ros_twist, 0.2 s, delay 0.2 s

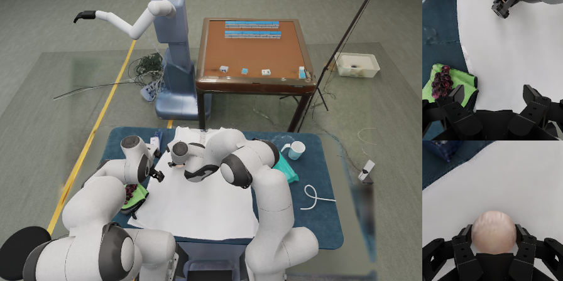R 502 206 35, 29 18 -94, 53 -85 0, 58. L 332 300 190, 0 0 -100, -33 -94 0, 85. Camera -118 -31 1212, 55 4 -83, 3 -100 -2

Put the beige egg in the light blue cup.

right_twist: {linear: {x: -0.020, y: -0.023, z: 0.133}, angular: {x: 0.00, y: 0.00, z: 0.00}}
right_gripper: {position: 0.018}
left_twist: {linear: {x: 0.000, y: 0.000, z: 0.000}, angular: {x: 0.00, y: 0.00, z: 0.00}}
left_gripper: {position: 0.085}
